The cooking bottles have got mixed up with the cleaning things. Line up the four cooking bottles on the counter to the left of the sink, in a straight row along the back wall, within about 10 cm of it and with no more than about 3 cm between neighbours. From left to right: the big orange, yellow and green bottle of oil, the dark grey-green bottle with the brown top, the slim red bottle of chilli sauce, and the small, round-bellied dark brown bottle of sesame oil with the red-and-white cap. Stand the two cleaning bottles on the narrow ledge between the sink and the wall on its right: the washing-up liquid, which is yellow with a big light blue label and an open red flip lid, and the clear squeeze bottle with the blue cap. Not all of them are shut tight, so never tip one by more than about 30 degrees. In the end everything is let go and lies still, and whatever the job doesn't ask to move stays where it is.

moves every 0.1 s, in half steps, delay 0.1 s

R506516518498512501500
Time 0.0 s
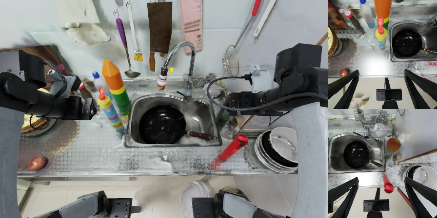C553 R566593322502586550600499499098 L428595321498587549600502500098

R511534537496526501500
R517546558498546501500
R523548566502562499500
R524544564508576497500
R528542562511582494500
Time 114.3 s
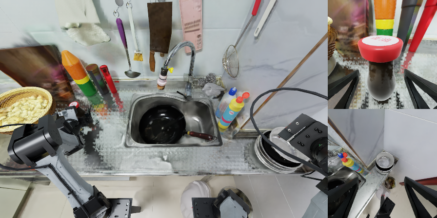C553 R594580285560564547562500422097 L377659368477519595597500524097

L492498516
L496498511
L496496508
L498496504500498497460
L500496500500498497460
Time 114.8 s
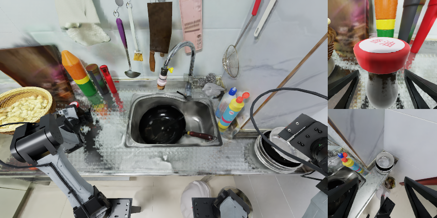C553 R594580285560564547562500422097 L376659369476519595597500525077

L500498500500500497461
L500498500500500497480
L500496500500500497482
L500496500500500497482
L500496500500500497483
L500496500
L500496500
L500496500
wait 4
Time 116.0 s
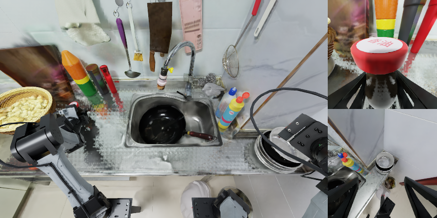C553 R594580285560564547562500422097 L376659369476519595597500525056

hold
hold
hold
hold
L498446501506500505490
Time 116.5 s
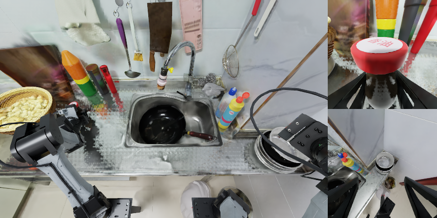C553 R594580285560564547562500422097 L376659369476520595597499525056

L498396504513500510490
L512368516515504513490
L524348527521508517490
L562364554522516516490
L590384574522524516490
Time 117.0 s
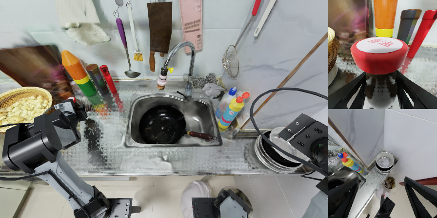C553 R594580285560564547562500422097 L380647371478520595597498522056

L616424595517530512490
L629448602513532510490
L628454611515528509490
L625472616512526506490
L608484627511516504490
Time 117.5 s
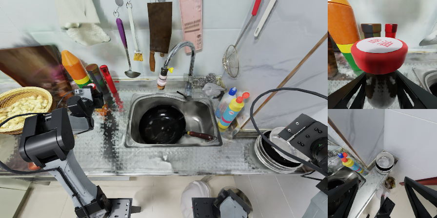C553 R594580285560564547562500422097 L409642392502518598600498499056

L592480639511506504490
L567468643514496505490
L550458641515488503490
L526470612518486504490
L509484587518484504490
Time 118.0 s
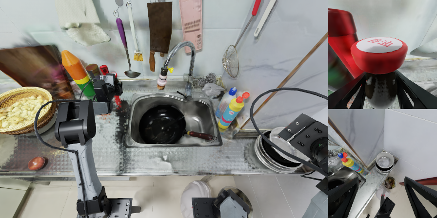C553 R594580285560564547562500422097 L428644418506519598600498494056

L497508555514488505490
L491522535512490503490
L489520521512494503490
L491510517512496503490
L495498516511498504490
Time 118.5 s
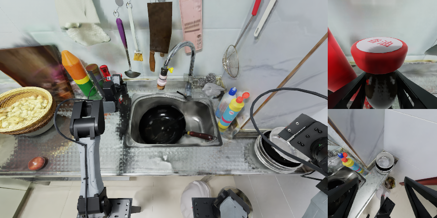C553 R594580285560564547562500422097 L429656423502521598600497499056

L494488515511498504490
L495494509508498504490
L494506505504500505490
L494506505504500505490
L494504505504500505490
L494504505504500505490
L494504505504500505490
L494504505504500505490
L494504505504500505490
L494504505504500505490
L495504504504500505490
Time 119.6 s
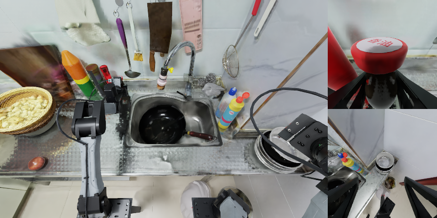C553 R594580285560564547562500422097 L429659423502522598600497499056

L495504504
L495504504
L495504504
L494504502
L496504501
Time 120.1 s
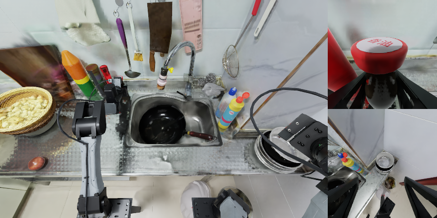C553 R594580285560564547562500422097 L429659423502521598600499499056

L496504501
L496504501
L494504502
L496504501
L496504501
L496504501
L496504501
L496504501
L496504501
L496504501
L496502501
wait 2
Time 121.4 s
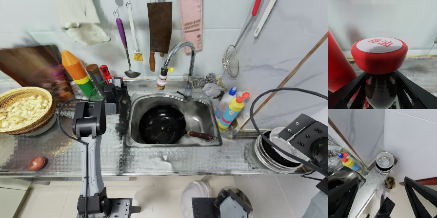C553 R594580285560564547562500422097 L428659423502520598600499499056

hold
L503500500
L508496501500502500490
L508496501502502499517
L508496501502502499517
L507498500500502500513
L507498500
L507498500
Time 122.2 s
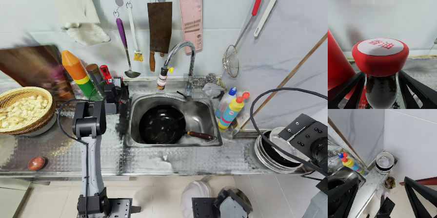C553 R594580285560564547562500422097 L428659423502520598600499499072

L507498500
L503470478504502499500
L503444455508502501500
L503442409
L503430379503500500500
L511428367502498499526
L517442365502496499526
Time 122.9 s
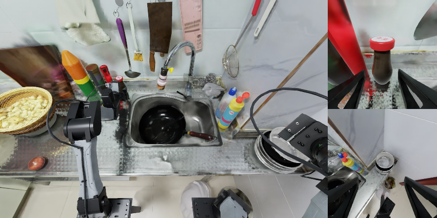C553 R594580285560564547562500422097 L428653407500519598600500500085

L520464381499494498512
L519484397496494498500
L513488435496494498500
L511486461
L513482480
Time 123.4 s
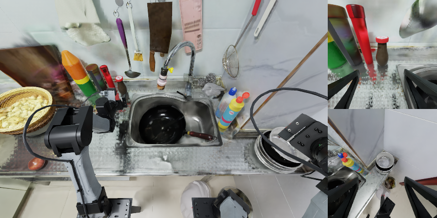C553 R594580285560564547562500422097 L428650391497520598600500503097

L514484482
L514482482
L514484482
L515482483
L515484483
L515482483
L514482482
L517484482
L517484482
L514484482
L514484482
L514484482
L514484482
L514482482
L511484489
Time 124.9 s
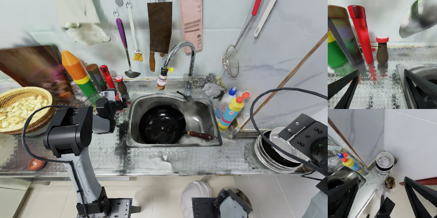C553 R594580285560564547562500422097 L429649389496520598600501503097

L508490494
L505498494
L505500494
L505500494
L505500494
L505500494
L505500494
L504496495
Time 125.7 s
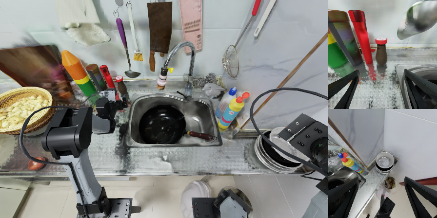C553 R594580285560564547562500422097 L430649389497520598600500503097

L502494499
L500496500
hold
hold
hold
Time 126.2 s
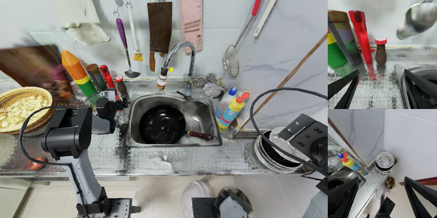C553 R594580285560564547562500422097 L430648388497520598600500503097

hold
hold
hold
hold
hold
